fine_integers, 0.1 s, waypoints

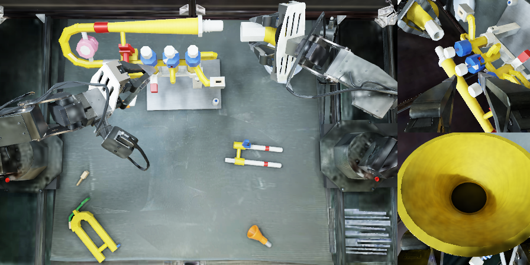R 270 -137 248, 56 48 -68, -76 -4 -65, 42. L 155 85 310, 44 -69 -57, -31 47 -82, 28. Camera 1 -5 857, 8 -2 -100, 0 -100 2
26984,-13681,24778,-18185,14447,-1976,4182,15457,8500,30979,-7337,24674,-12976,2839

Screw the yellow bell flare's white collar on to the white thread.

27637,-12142,26550,-17865,14012,-1842,0,15542,8547,30983,-7308,24730,-12839,2890
